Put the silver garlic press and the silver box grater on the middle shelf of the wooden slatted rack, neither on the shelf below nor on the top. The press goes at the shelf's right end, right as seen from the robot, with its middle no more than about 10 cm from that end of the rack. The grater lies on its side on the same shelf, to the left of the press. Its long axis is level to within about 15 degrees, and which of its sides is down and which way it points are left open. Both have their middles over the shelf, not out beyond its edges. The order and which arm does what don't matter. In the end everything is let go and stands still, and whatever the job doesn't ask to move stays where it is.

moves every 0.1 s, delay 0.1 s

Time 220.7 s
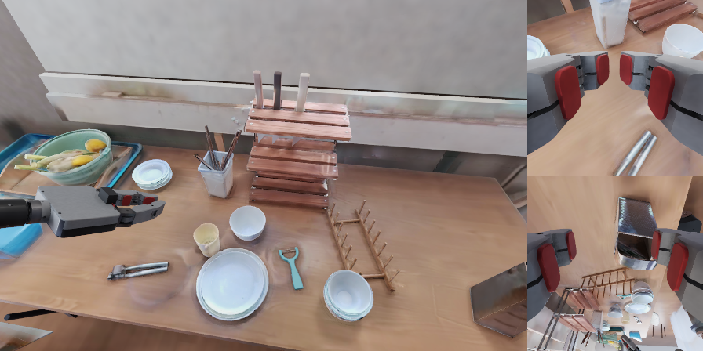C544 R667621316468594515472506404106e666552260 L424643364548565559577501437024e386615259 E500545

hold
hold
hold
hold
hold
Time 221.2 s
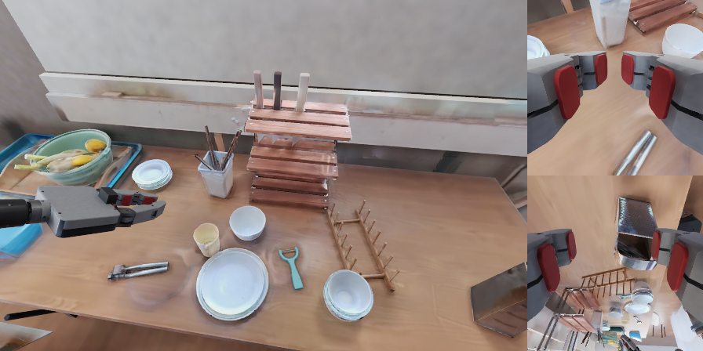C544 R667621316468594515472506404106e666552260 L424643364548565559577501437024e386615259 E500545

hold
hold
hold
hold
hold
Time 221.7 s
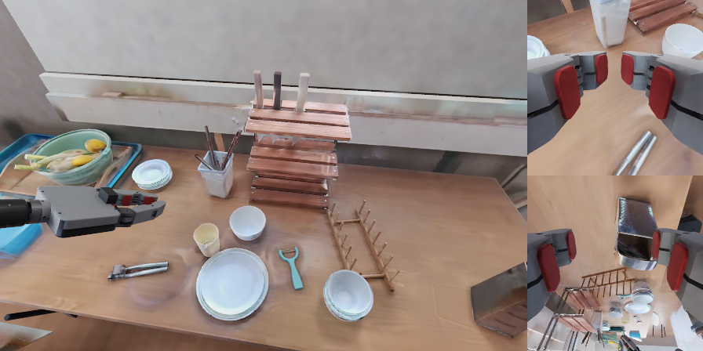C544 R667621316468594515472506404106e666552260 L424643364548565559577501437022e386615259 E500545

hold
hold
hold
hold
hold
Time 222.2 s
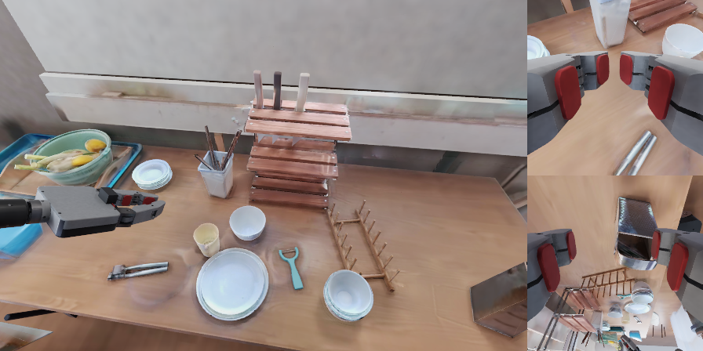C544 R667621316468594515472506404106e666552260 L424643364548565559577501437023e386615259 E500545

hold
hold
hold
hold
hold
